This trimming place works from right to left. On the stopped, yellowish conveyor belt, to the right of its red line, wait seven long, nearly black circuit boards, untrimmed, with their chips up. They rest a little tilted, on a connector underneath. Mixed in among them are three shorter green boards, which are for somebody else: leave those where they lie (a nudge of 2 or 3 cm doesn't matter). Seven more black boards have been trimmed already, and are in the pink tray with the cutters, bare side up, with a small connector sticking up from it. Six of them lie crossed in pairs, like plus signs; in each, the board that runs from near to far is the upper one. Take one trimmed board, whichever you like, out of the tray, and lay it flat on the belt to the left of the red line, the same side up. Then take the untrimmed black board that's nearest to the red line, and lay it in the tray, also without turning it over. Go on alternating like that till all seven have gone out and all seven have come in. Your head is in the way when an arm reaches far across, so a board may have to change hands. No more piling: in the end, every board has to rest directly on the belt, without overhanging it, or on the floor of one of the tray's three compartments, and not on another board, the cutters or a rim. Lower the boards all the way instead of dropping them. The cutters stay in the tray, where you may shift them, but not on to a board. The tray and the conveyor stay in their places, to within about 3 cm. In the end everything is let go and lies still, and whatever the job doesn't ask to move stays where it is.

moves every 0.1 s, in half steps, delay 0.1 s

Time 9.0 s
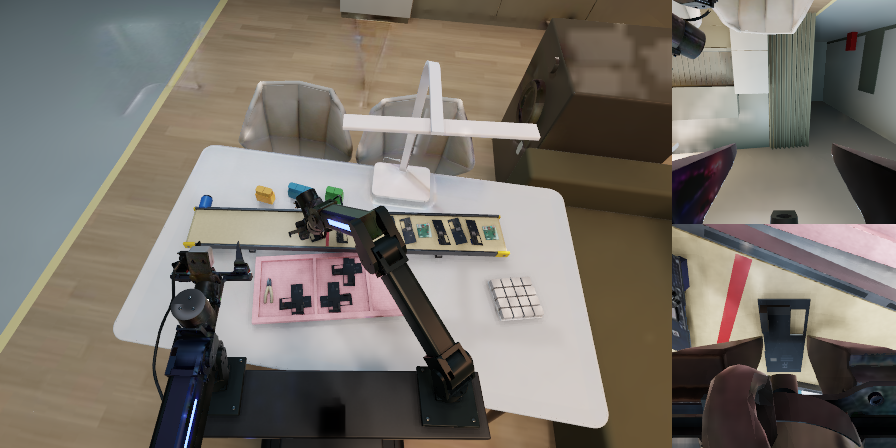C557 R483756411485590540407500464036 L435681355500505600400500500084

hold
hold
hold
hold
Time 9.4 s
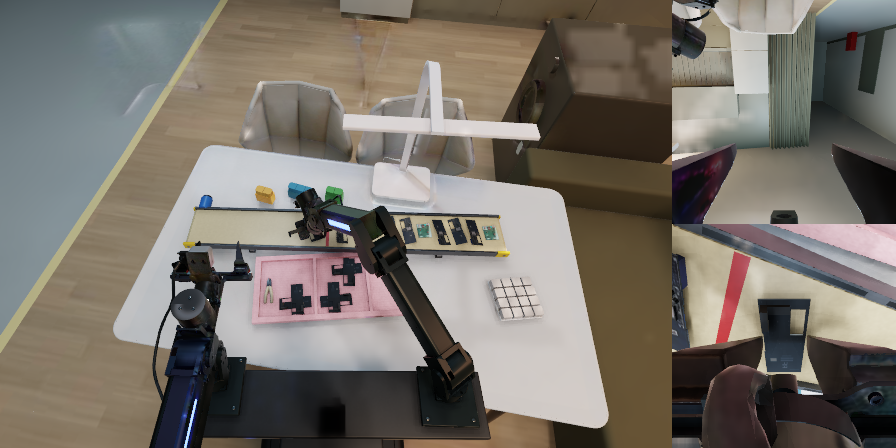C557 R483756411485590540407500464036 L435681355500505600400500500084

R500498500500500500514
R500498500500500500511
R500498500500500500508
R500496500
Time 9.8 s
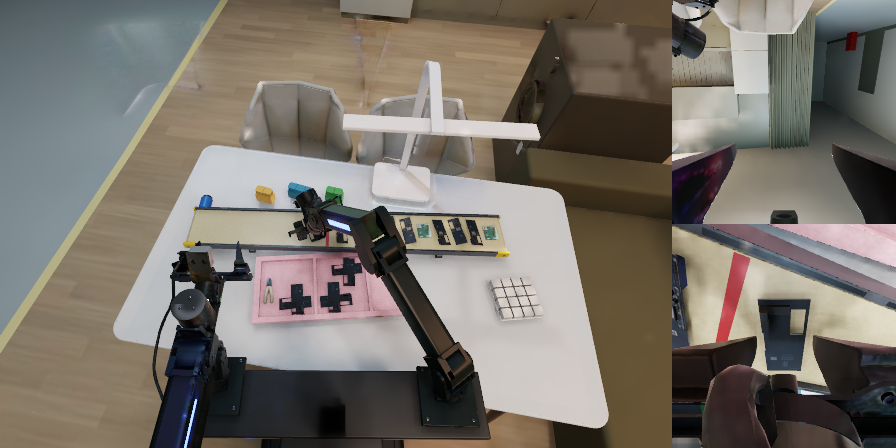C557 R483756411485590540407500464047 L435681355500505600400500500084

R500478500
R500458500
R533432501496510500505
R567422500487522498505
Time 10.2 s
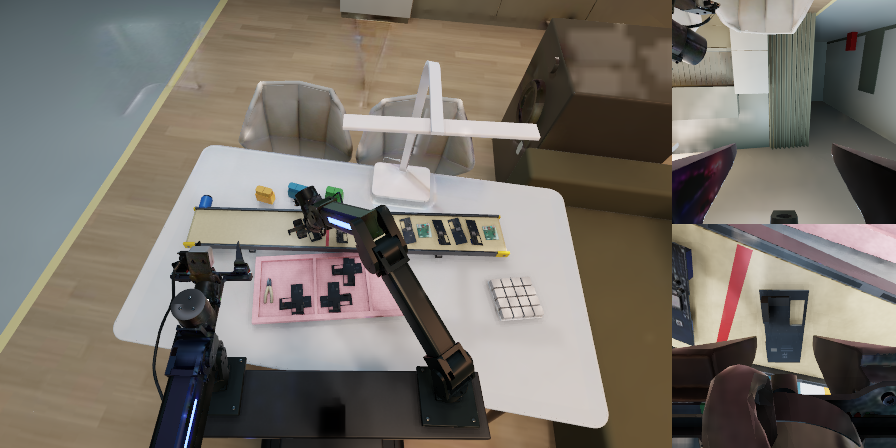C557 R483752411485591540407500464047 L435681355500505600400500500084

R605438496478534496500
R623458494474538494500
R605478492477532493500
R571484488482522496500
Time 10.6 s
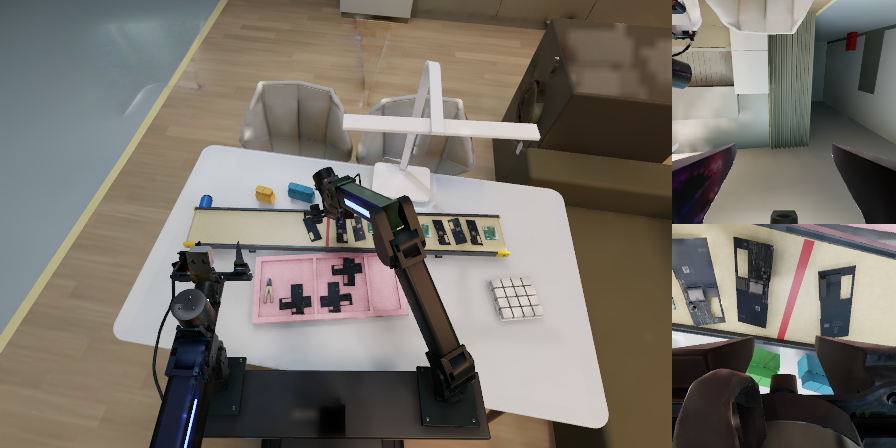C557 R501740411494595532402499482051 L435681355500505600400500500084

R531490491492512498500
R512490499
R504492502
R504496500
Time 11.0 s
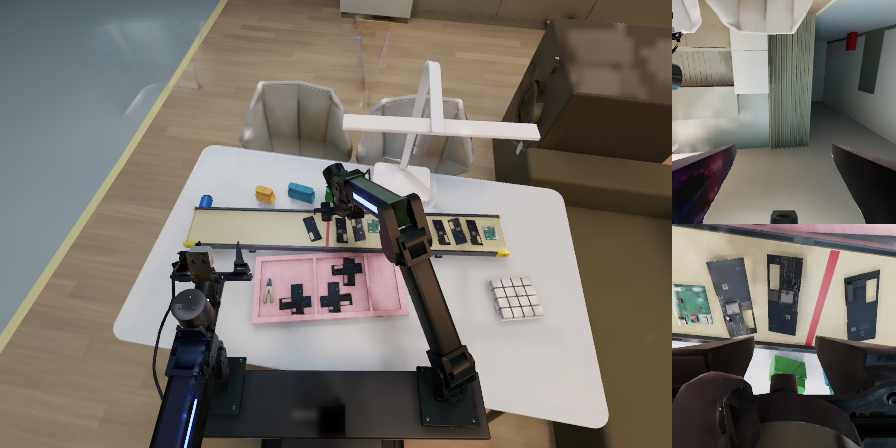C557 R506739410497596527401500489051 L435681355500505600400500500084

R504496500
R503496499
hold
R504502500
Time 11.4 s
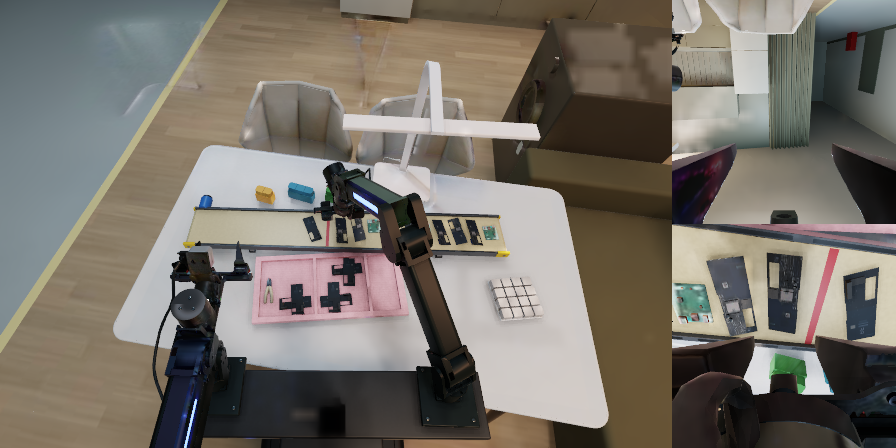C557 R506738410497596527401500490051 L435681355500505600400500500084

hold
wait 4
R500520500
R500538500
R500568500
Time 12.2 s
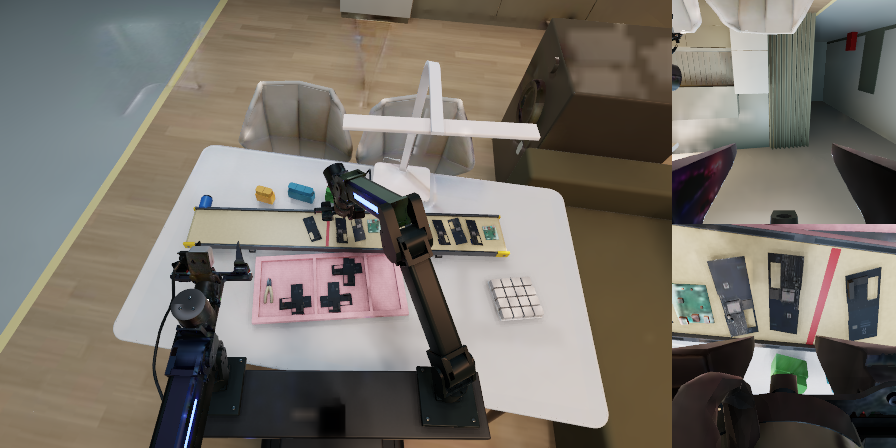C557 R507739410497596528400500490051 L435681355500505600400500500084

R501590498
R501578498
R500556500
R497532505
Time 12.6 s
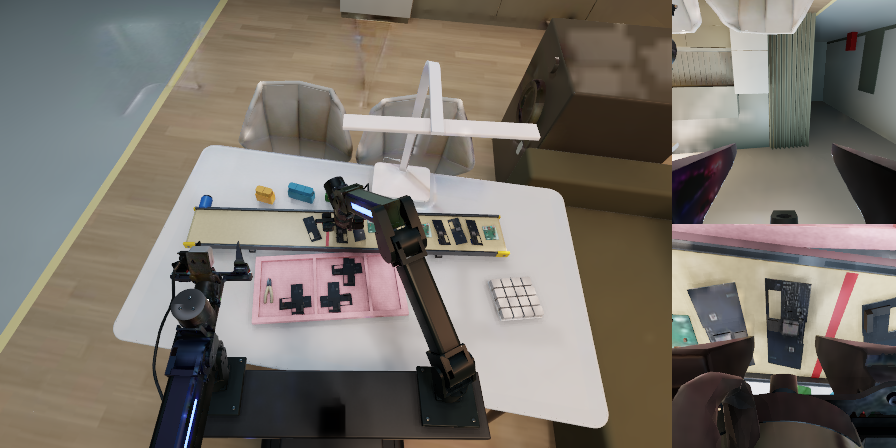C557 R507753410497596527400500490051 L435681355500505600400500500084

R498524504
R499516502
R498510504
R498508504
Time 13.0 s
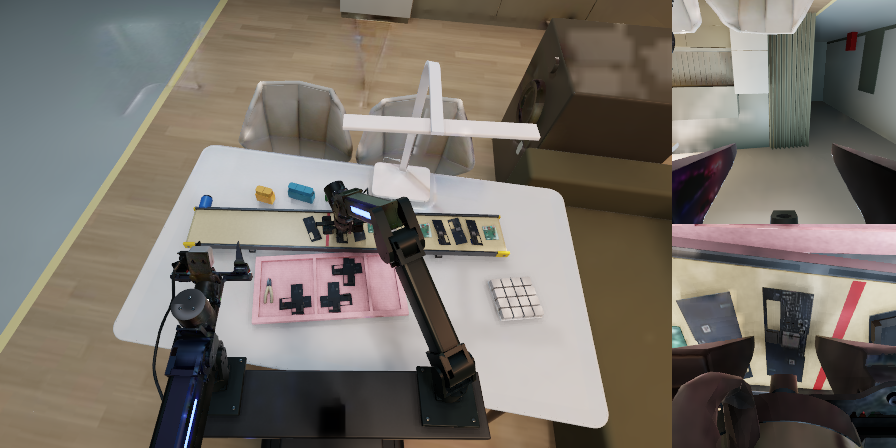C557 R507757410497596527400500491051 L435681355500505600400500500084

R499508502
R499508502498500499471
R499508502498500499471
R501508498498500499482
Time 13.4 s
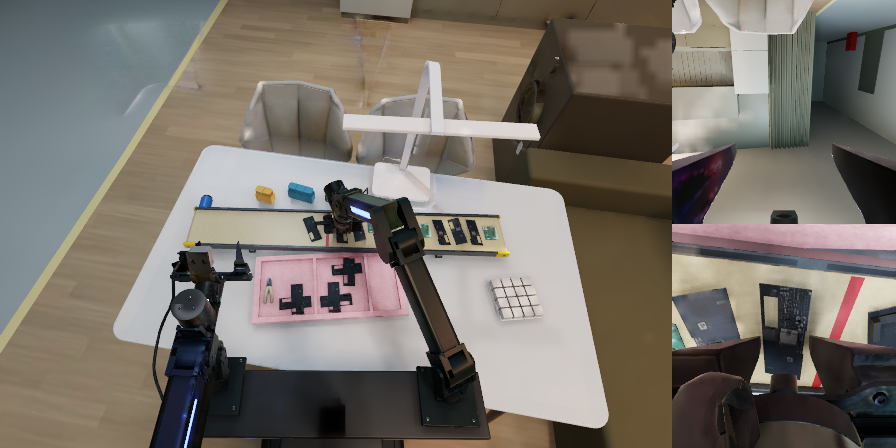C557 R506757410497596527400499490038 L435681355500505600400500500084

R504508496498500499486
R502508496498500499486
R502506496498500499486
R504506497
R502506496
R504506497
R502506496
R502506496
R504506497
R504506497
R502506496
R502486496
R504466496
R529450465
R550436440
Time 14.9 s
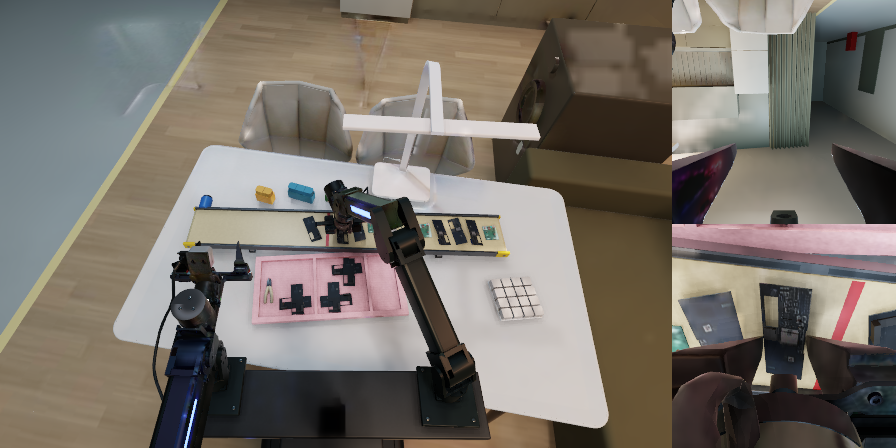C557 R508755408498597525400500491036 L435681355500505600400500500084

R568452422
R575474412507502504490
R578492405505502503490
R576492406506500505490
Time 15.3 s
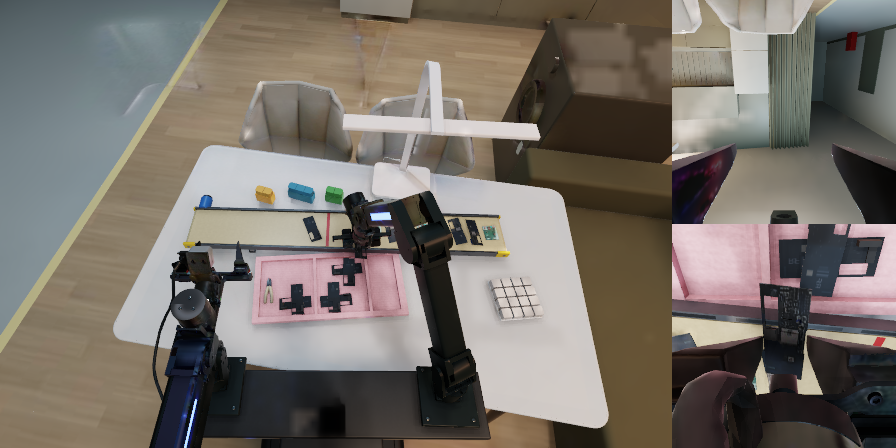C557 R523750390500597524400502492036 L435681355500505600400500500084

R572506413508500506490
R571524415508500506490
R544548448507498504490
R516558481507498504490
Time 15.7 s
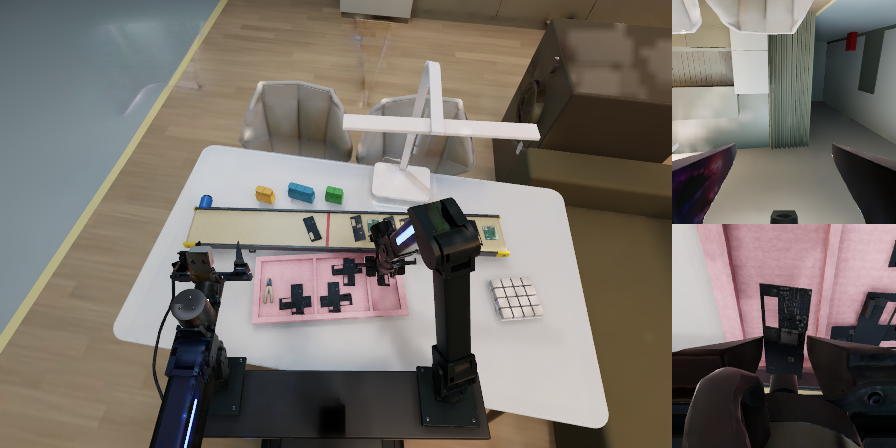C557 R539755370501597523400502494036 L435681355500505600400500500084

R495548506509498504490
R494534508506498505490
R492518512506498505490
R492510512504498504490
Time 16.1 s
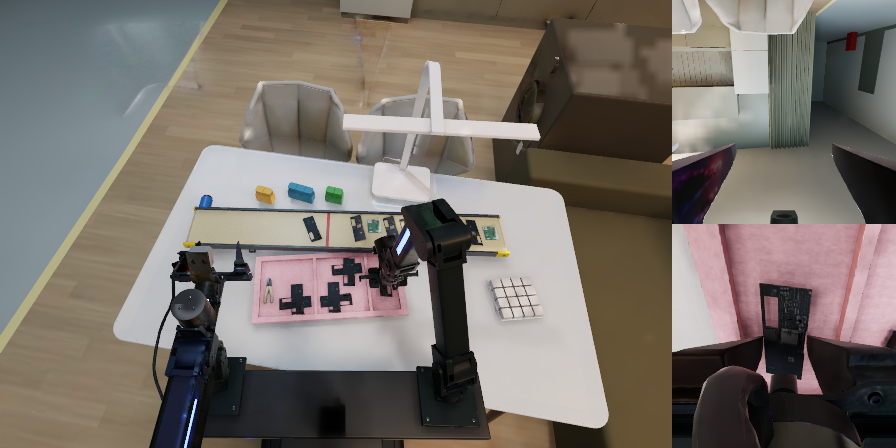C557 R541765368500597524400502494036 L435681355500505600400500500084

R491500513504498504490
R491494513504498504490
R491492509
R491492509
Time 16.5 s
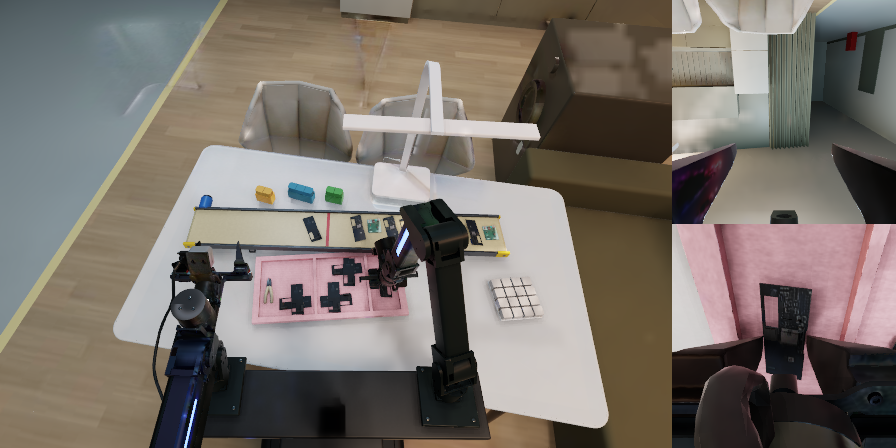C557 R541767368500597525400502494036 L435681355500505600400500500084

R491492509
R491492509
R492494507
R495494506
R497494505
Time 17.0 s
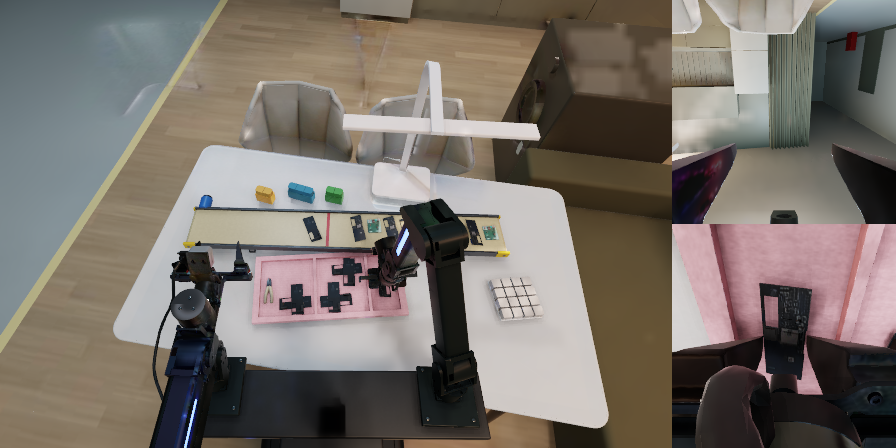C557 R540766369498597526400500493036 L435681355500505600400500500084

R498496504
hold
hold
hold
R500500500500500500514
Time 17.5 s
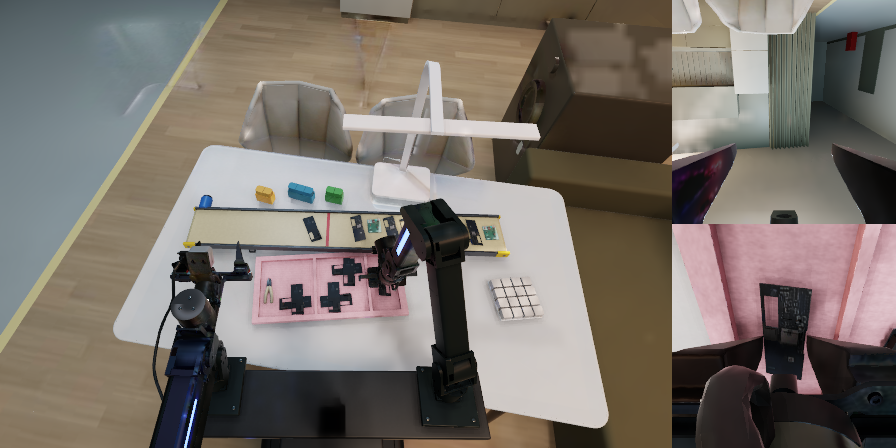C557 R540766369498596526400500493036 L435681355500505600400500500084

R500500500500500500511
R500498500500500500508
hold
R500478500
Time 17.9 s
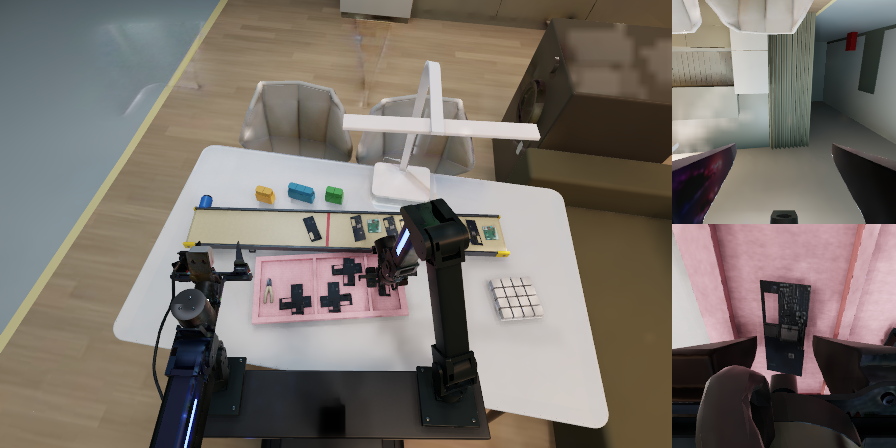C557 R540766369498596527400500493046 L435681355500505600400500500084

R499456497
R460432500511502501511
R425426494518506500511
R393434496527508500507
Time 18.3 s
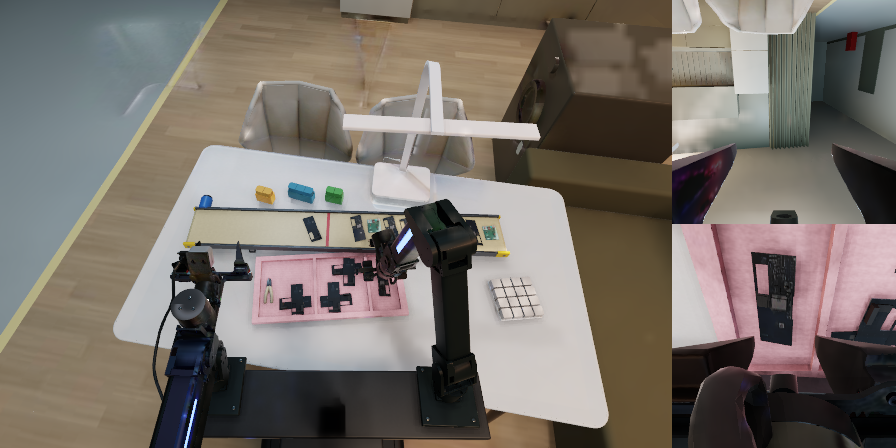C557 R535756371497595532400500492053 L435681355500505600400500500084

R390444501531512500500
R416462503526512502500
R438470512521512502500
R476482513513510500500
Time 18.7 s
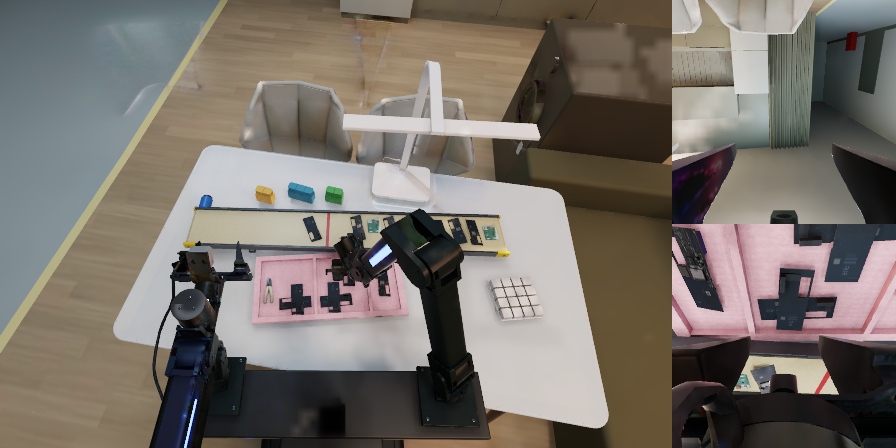C557 R515746371497588547400500494057 L435681355500505600400500500084

R495494506505506498500
R508502502
R506502501
R505502503
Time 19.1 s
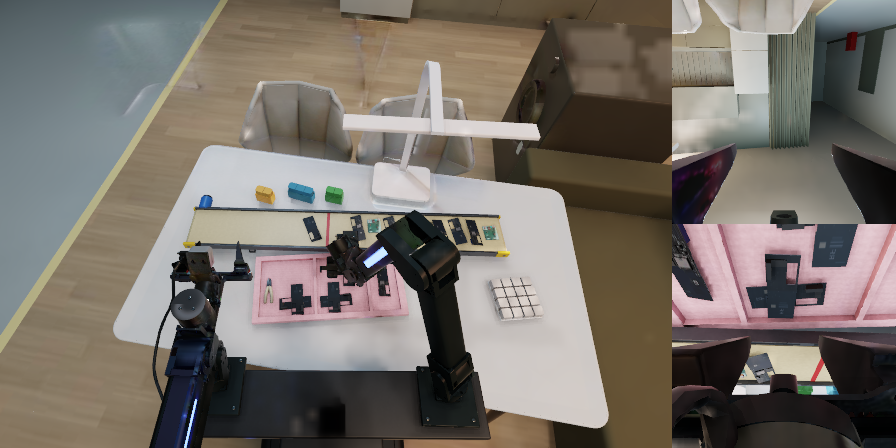C557 R512745371498586551400500497057 L435681355500505600400500500084

R506502501
R506502501
R504500502
hold
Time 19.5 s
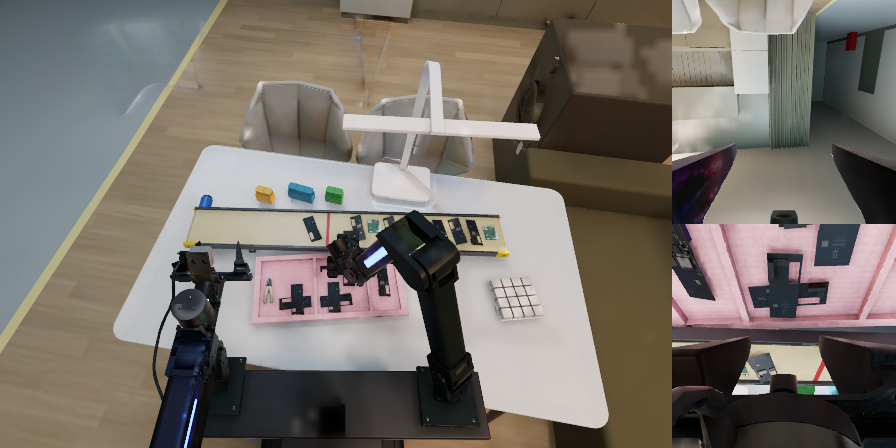C557 R513745372499586551400500498057 L435681355500505600400500500084

hold
hold
R500522500
R498544499
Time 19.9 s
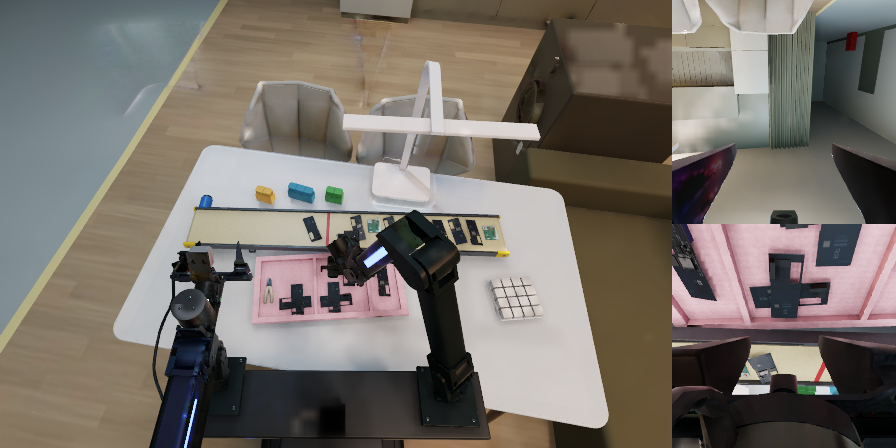C557 R513745372499586551400501498057 L435681355500505600400500500084

R497574501
R496590504
R496578504
R495554506
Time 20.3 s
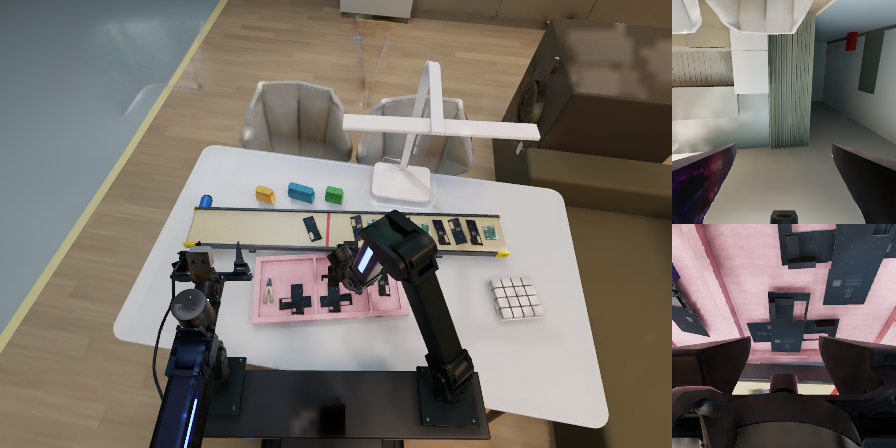C557 R514760371501587549400502498057 L435681355500505600400500500084

R491530509504500504500
R495520506
R496510503
R497504501
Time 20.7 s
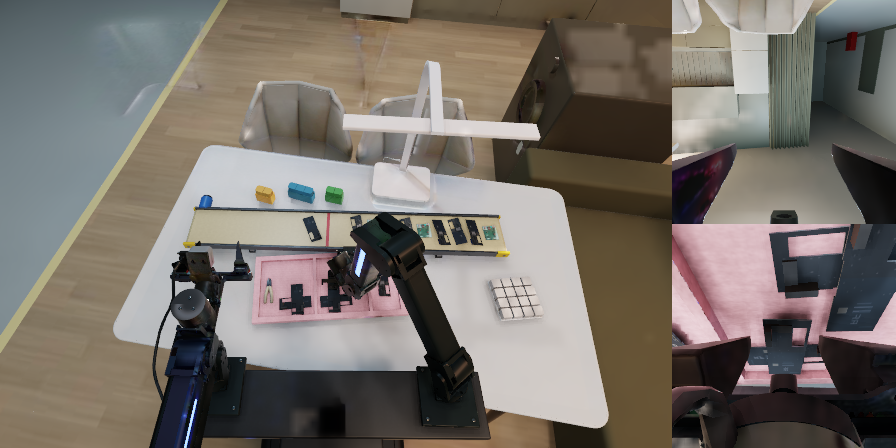C557 R513766372500586551400501499057 L435681355500505600400500500084

R497500501499498502464
R498500499499498502464
R498500499499498502477
R496500498499498502486
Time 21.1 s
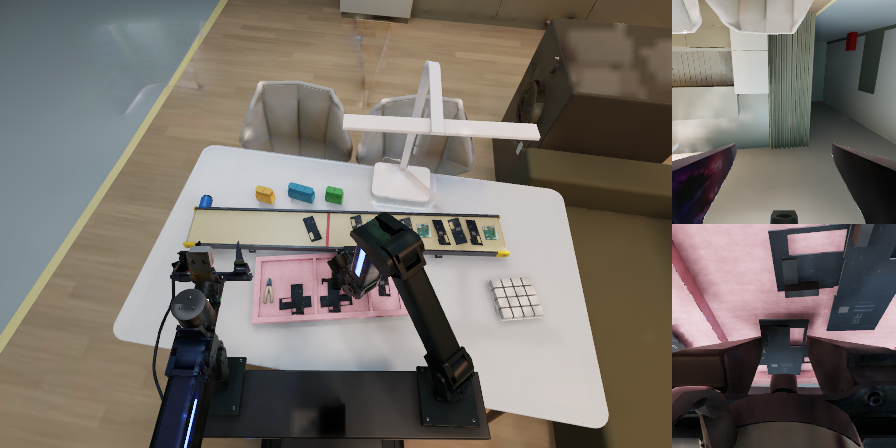C557 R513767372500586551400500499036 L435681355500505600400500500084

R497478496499498502486
R499456497500498500487
R495412502
R492386503499496497490
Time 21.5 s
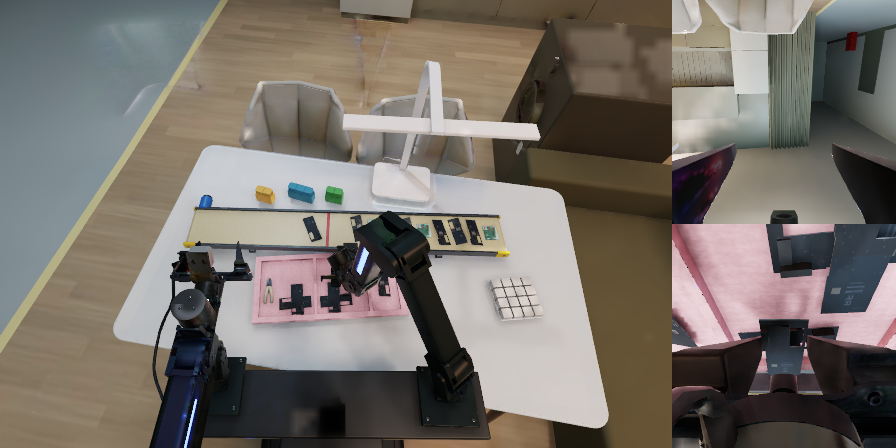C557 R512760373498586551400499499036 L435681355500505600400500500084

R463384529499486497490
R437402551497478496490
R406434572497468496490
R393456581497462496490
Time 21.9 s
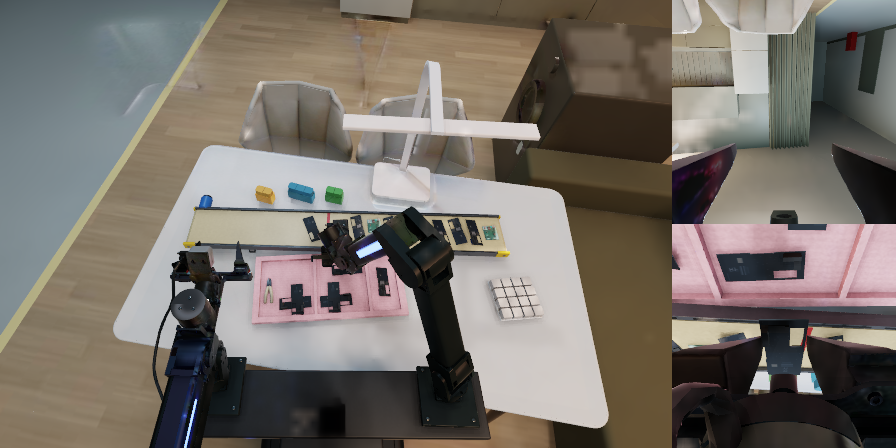C557 R503740382493585552401498490036 L435681355500505600400500500084

R389476583496460494490
R389482583496460494490
R394516579497462496490
R402552572497464496490
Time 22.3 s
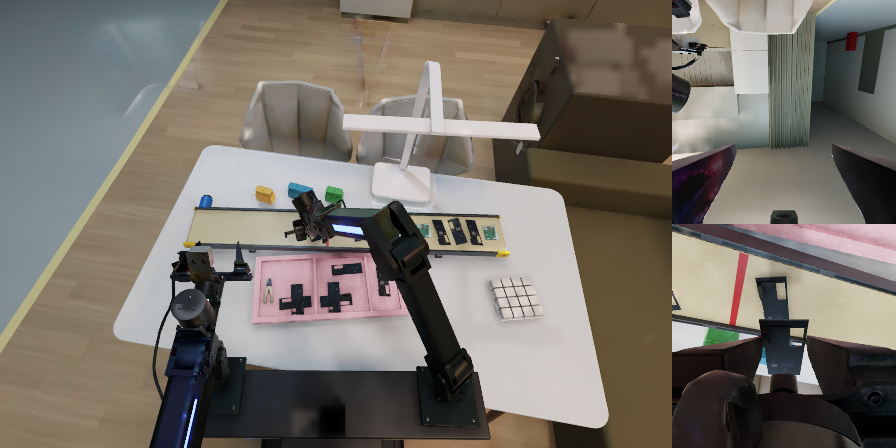C557 R481734400482585550405499467036 L435681355500505600400500500084

R441590538496476496490
R477604511496486496490
R493580501499494497490
R495552506
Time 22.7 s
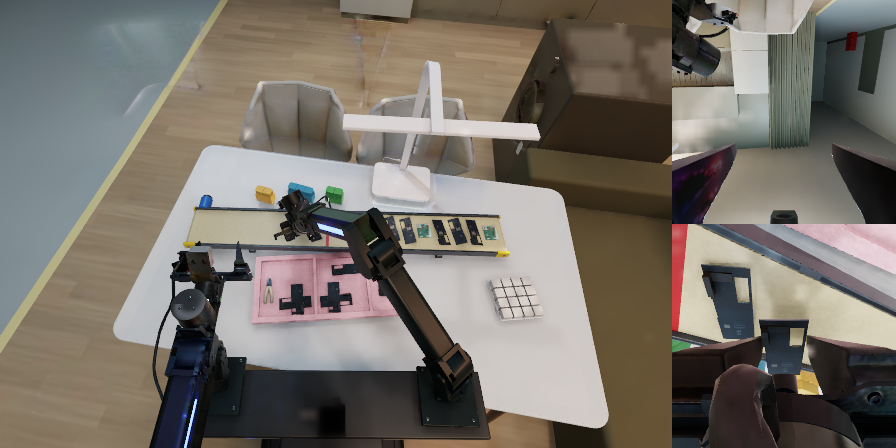C557 R472748407478587545410500456036 L435681355500505600400500500084

R492524512
R492516512
R495510506
R496504504
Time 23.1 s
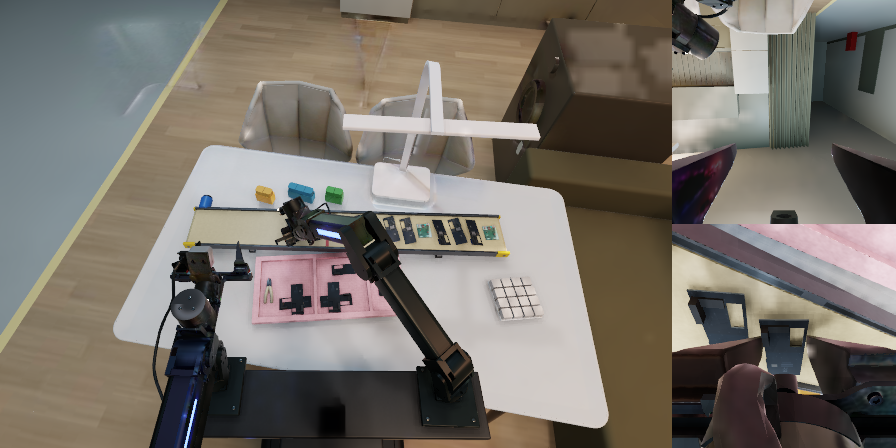C557 R471756407478586545411500455036 L435681355500505600400500500084

R497498505
R497500505
R496500504
R496500503
hold
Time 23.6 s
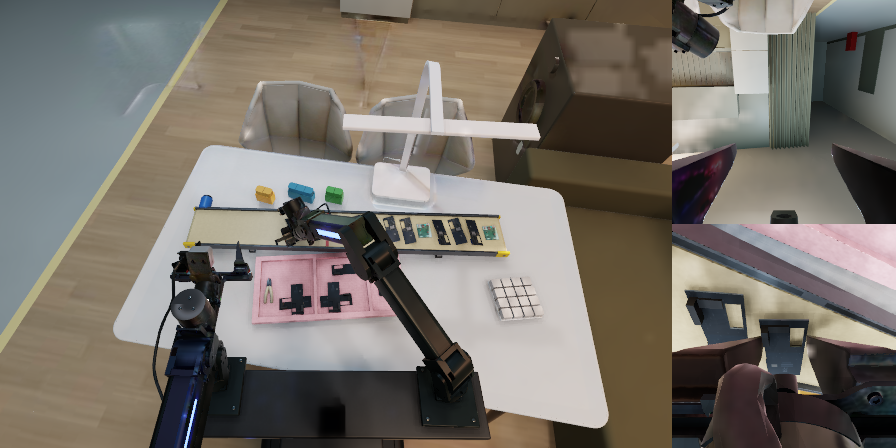C557 R471756407477586545411500455036 L435681355500505600400500500084

hold
hold
hold
R500500500500500500514
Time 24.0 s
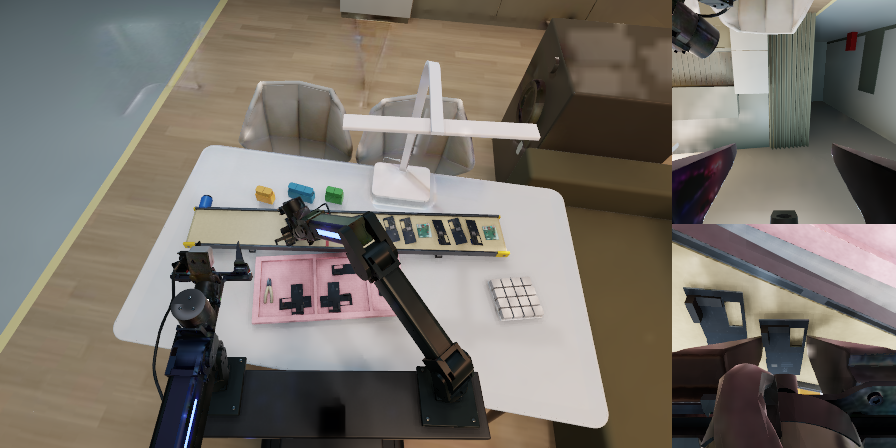C557 R471756408477586546411500455036 L435681355500505600400500500084

R500500500499500502511
R500500500499500502508
hold
R503482499
